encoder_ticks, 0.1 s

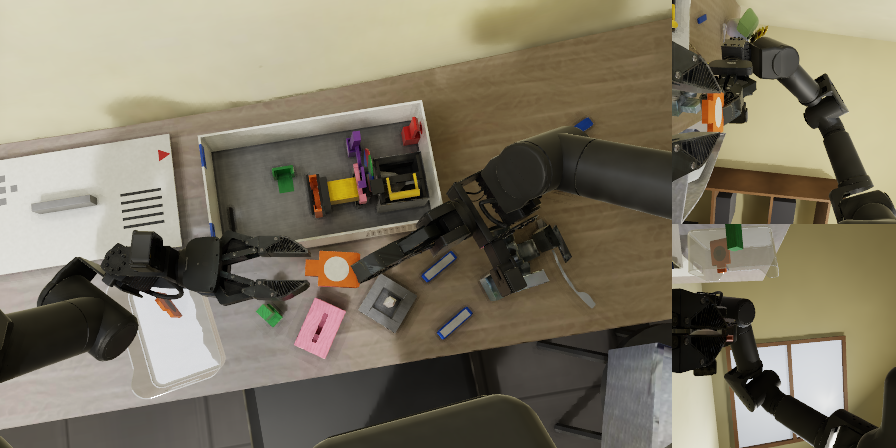R joints 110 -137 -67 -82 62 -44 -64, 263 -11 200, -32 94 11, 10 -8 99, 6. L joints 108 134 37 -85 86 -68 -57, 280 68 204, -17 -97 15, -98 19 11, 37. Camera 202 34 990, 16 -3 -99, -16 -99 0
3301,495,1282,1110,2751,1552,1323,6,3279,3572,2472,1083,3023,1276,1395,37

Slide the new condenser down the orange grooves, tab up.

3301,495,1282,1110,2751,1552,1323,0,3276,3578,2470,1078,3013,1278,1411,33
